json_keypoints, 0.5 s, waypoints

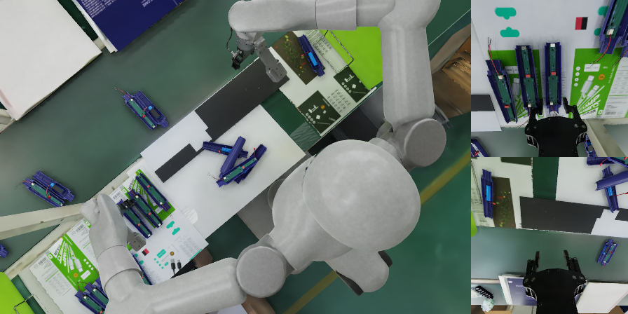R 460 -126 215, 0 0 -100, -13 99 0, 56. L 359 504 34, -1 2 -100, -6 100 2, 48. Camera 187 141 1274, 5 -4 -100, -64 -77 0
{"right": {"points": [459.2, -125.9, 335.5, 464.7, -163.7, 215.5, 454.7, -88.4, 215.4]}, "left": {"points": [360.9, 501.7, 154.0, 357.2, 537.4, 34.6, 361.3, 469.9, 33.4]}}

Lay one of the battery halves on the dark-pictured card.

{"right": {"points": [459.0, -125.6, 335.3, 464.5, -163.5, 215.4, 454.5, -88.2, 215.2]}, "left": {"points": [357.4, 489.4, 211.8, 355.7, 526.6, 92.4, 357.8, 456.2, 91.2]}}
